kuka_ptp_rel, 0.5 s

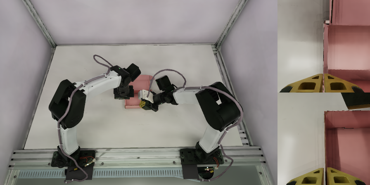R joints 30 103 46 -1 -44 -48, 262 -23 40, -2 80 -60, 100 1 -1, 1. L joints -40 112 84 -57 -5 -41, 302 67 59, 11 2 -99, 2 -100 -2, 0. Camera -112 -5 852, 49 -1 -87, -2 -100 0

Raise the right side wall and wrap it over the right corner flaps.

R: GRIP(0.0)
L: PTP_REL {A1 -0.07, A2 0.30, A3 -0.20, A4 0.46, A5 -0.01, A6 -0.07}
